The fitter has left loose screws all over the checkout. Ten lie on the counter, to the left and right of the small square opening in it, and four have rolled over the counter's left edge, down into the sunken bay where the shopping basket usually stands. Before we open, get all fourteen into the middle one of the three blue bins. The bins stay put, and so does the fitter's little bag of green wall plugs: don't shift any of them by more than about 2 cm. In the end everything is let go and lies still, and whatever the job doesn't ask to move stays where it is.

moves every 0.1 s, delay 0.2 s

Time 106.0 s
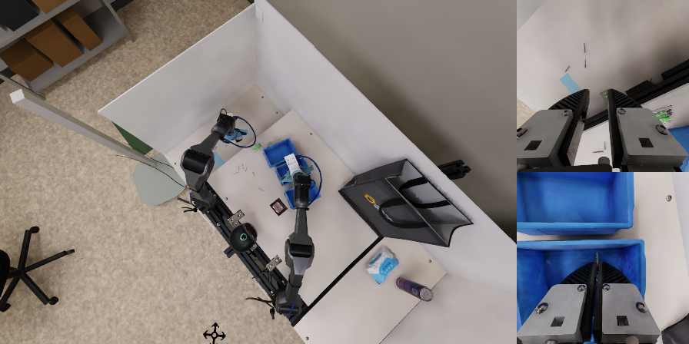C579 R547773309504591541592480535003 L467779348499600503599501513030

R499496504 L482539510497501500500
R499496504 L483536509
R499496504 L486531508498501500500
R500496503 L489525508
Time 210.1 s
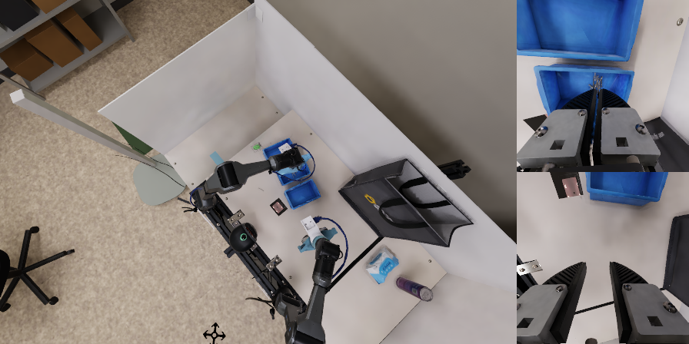C579 R561749231506599514588488546040 L546763308518598507585481549003

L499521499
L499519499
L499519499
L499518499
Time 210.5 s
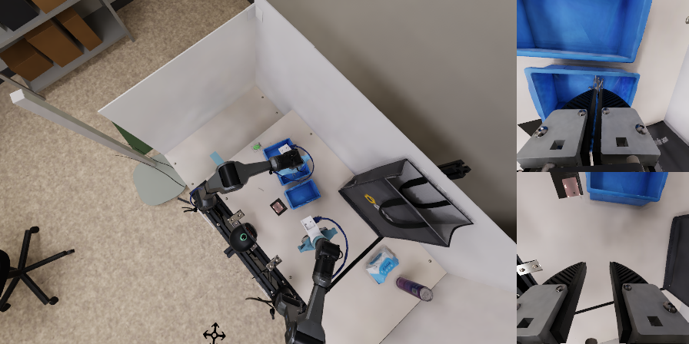C579 R561749231506599514588488546040 L546766308518598507585481549003

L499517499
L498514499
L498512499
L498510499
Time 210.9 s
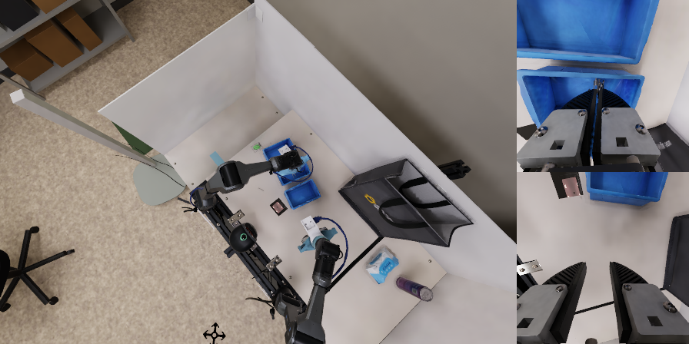C579 R561749231506599514588488546040 L547769308518598507585481549003

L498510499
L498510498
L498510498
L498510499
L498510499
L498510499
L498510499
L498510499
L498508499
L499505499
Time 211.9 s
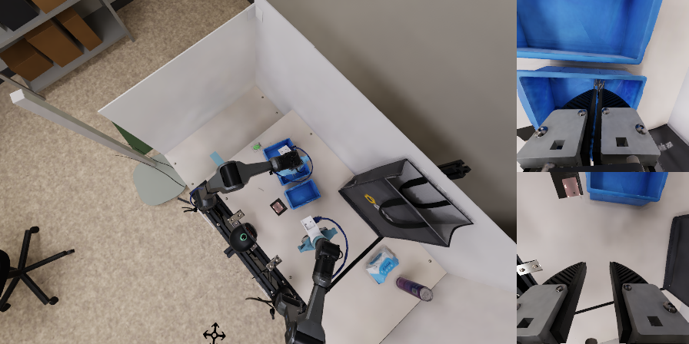C579 R561749231506599514588488546040 L546770308517598507585482549003

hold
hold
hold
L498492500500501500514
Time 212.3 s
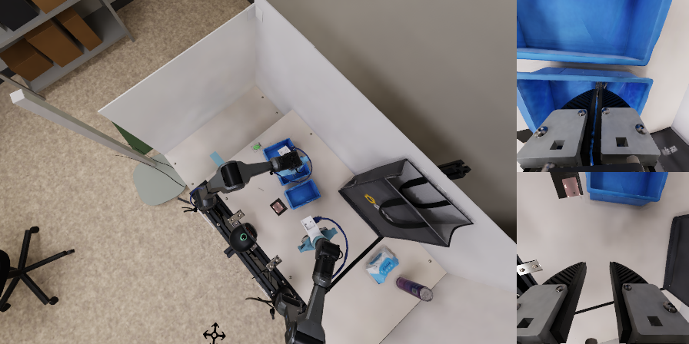C579 R561749231506599514588488546040 L546771308517598507585482549003

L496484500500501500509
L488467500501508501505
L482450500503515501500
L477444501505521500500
